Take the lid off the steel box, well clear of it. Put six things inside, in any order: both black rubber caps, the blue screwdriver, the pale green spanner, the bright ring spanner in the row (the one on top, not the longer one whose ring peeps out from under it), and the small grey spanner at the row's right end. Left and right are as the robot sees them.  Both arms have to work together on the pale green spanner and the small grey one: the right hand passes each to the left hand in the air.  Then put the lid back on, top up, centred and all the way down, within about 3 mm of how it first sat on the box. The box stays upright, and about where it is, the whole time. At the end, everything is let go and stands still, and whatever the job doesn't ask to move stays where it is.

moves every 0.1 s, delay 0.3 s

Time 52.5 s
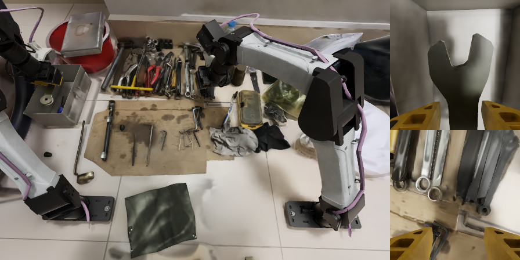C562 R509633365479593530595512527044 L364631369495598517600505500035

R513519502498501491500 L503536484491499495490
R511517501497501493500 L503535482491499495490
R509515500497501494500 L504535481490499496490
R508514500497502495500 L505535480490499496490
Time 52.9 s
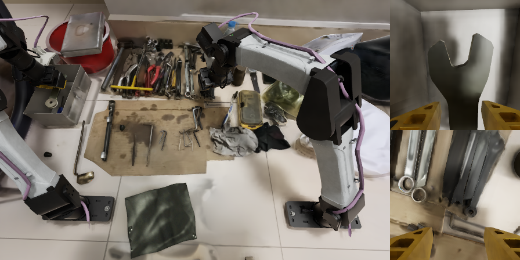C562 R512634366485594532596505529044 L365636369497598518600503500035

R507513500497502496500 L505534480490499496490
R506512500497502496500 L505534480490499496490
R505511500497502497500 L505531481490499496490
R504506500 L504528481490499496490
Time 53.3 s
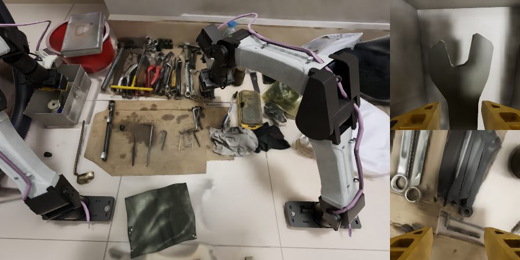C562 R513636367488594532596502529044 L365640369497598519600503500035

R502501500 L504526481490499496490
R500498500 L505526480489499496490
R499497501 L505526479489499496490
R499498500 L505526479489499496490
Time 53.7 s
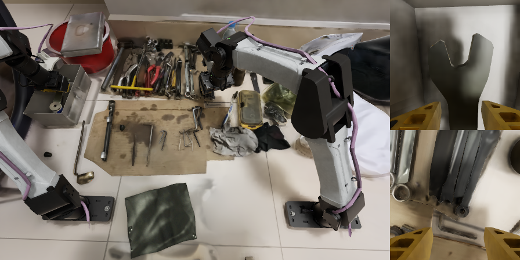C562 R514639366491595529596500529044 L364641370497598520600503500035

R499498500 L505524480489499496490
L503515485492500497490
L501505491496500499490
L500499496
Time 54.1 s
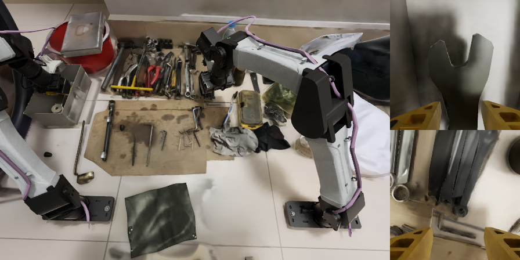C562 R514639366491595529596500528044 L366646366499599514600501500035

L500497499
L499496501
L499496501
L499496502
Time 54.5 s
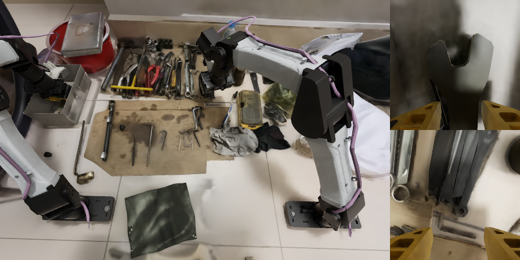C562 R514639366491595529596500528044 L366649364501600510600499501035

L499496502
L499496502
L499496502
L499496502
L500496501
R500505501500499500484 L500496502501500500514
R501510503500499500484 L500496502501500500509
R503515504500498500491 L500496501501500500508
R504520504 L500496502
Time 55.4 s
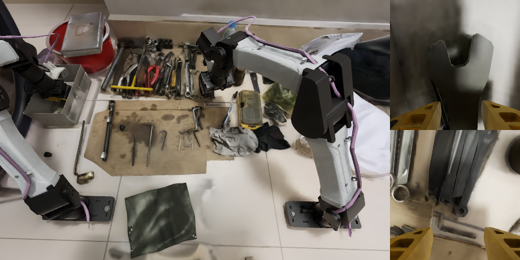C562 R514639366491595529596500528041 L366649364500600509600500500035

R505523504 L500491501
R503523504 L500487500
R501523503 L501474498
R500523501 L502463497
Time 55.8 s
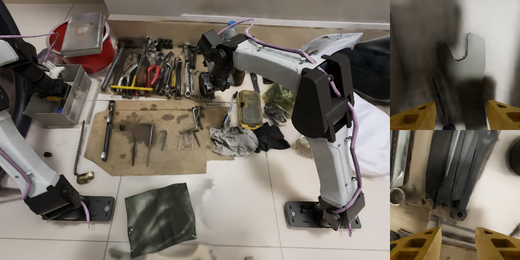C562 R515641368491595530596500527029 L366648364500599510600500500044

R500523500 L502462496500500501500
R501523499498498499500 L503460495499500502500
R501522498498498499500 L504461492498500504500
R502522498498498499500 L505461491496499505500
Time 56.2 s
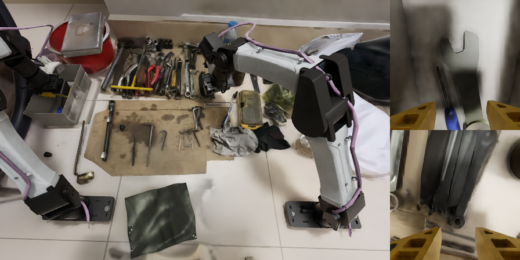C562 R515643369490595531596501528029 L366640364500599511600500500044

R501520499498498499500 L504471492496499504500
R501520499498498499500 L508471488497499504500
R501521499498498499500 L511471482497499504500
R502523498497498499500 L512467479498499505500
